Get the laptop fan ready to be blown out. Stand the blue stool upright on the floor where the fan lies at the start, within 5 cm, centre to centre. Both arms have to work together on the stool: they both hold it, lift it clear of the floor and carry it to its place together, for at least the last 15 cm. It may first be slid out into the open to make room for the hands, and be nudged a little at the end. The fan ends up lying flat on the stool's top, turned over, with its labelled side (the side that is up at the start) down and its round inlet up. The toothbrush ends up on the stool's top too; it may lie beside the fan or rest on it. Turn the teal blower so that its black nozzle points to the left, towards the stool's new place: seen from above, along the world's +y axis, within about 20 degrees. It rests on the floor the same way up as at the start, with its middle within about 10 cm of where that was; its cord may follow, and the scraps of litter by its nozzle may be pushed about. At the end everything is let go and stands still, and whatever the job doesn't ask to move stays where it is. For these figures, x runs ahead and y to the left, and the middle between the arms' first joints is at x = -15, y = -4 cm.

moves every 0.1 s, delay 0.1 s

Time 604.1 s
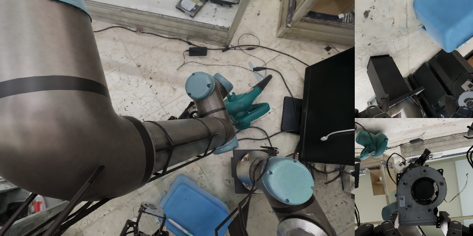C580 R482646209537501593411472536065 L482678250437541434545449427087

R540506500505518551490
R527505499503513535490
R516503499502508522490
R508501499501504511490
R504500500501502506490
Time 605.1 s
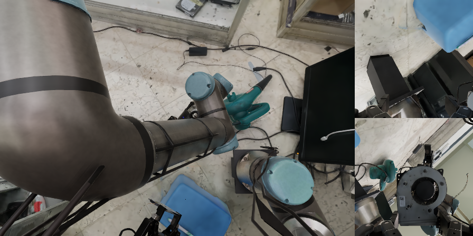C580 R492648209547517587438436546065 L482677250437541434545449427087

R507509499501504510490
R511515498501507516490
R516522497502510524490
R520529496503514531490
R523535495504518537490
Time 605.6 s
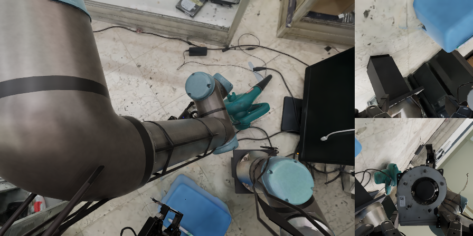C580 R495652209549524584452427549065 L482677250437541434545449426087

R525540493505522542490
R526545490506526547490
R526548487506530550490
R524551484506534552490
R522552481505538554490
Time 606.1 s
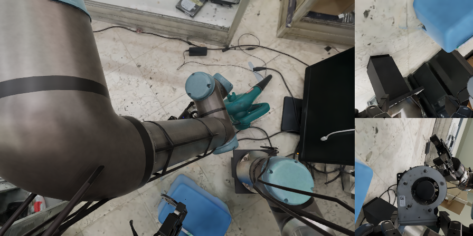C580 R502663207552543574497414552065 L482677250437541434545449426087

R519552478504541554490
R516551476503544554490
R513548474502547553490
R509545472500549551490
R506540470498550549490
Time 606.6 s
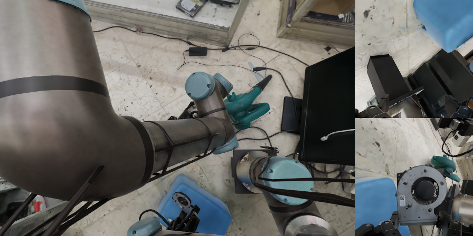C580 R508680200546573550569435532065 L482677250437541434545449426087

R503535469496550546490
R501529469494550543490
R499523469492549539490
R498517470490547535490
R497512472489544531490
